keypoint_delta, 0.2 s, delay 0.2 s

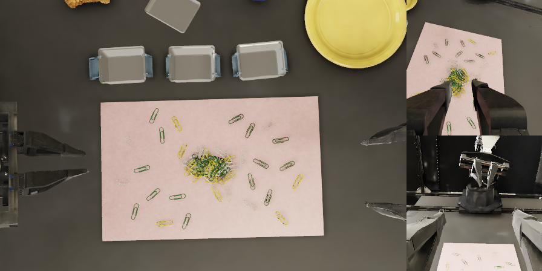R 179 539 -4, -100 -8 -2, -2 -2 100, 62. L -172 634 8, 93 36 3, 11 -20 -97, 18. Camera 862, -2 100 7, 100 2 0

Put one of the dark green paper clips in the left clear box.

R500500500500500500500500500 L536511517475554519462558506
